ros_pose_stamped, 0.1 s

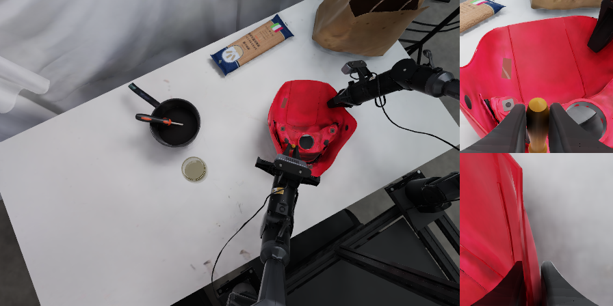R 357 -222 71, 25 46 -85, -8 -87 -49, 8. L 285 -2 167, 62 -66 -41, -73 -68 -2, 14. Camera 233 214 896, 17 -9 -98, -49 -87 0
right_pose: {position: {x: 0.3566, y: -0.2219, z: 0.0712}, orientation: {x: -0.959, y: 0.073, z: -0.112, w: 0.249}}
right_gripper: {position: 0.0075}
left_pose: {position: {x: 0.2847, y: -0.0022, z: 0.1668}, orientation: {x: 0.768, y: -0.342, z: 0.499, w: 0.210}}
left_gripper: {position: 0.0136}

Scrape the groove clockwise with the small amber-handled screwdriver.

right_pose: {position: {x: 0.3563, y: -0.2218, z: 0.0713}, orientation: {x: -0.959, y: 0.072, z: -0.112, w: 0.249}}
right_gripper: {position: 0.0000}
left_pose: {position: {x: 0.2949, y: 0.0229, z: 0.1980}, orientation: {x: 0.778, y: -0.319, z: 0.506, w: 0.195}}
left_gripper: {position: 0.0000}
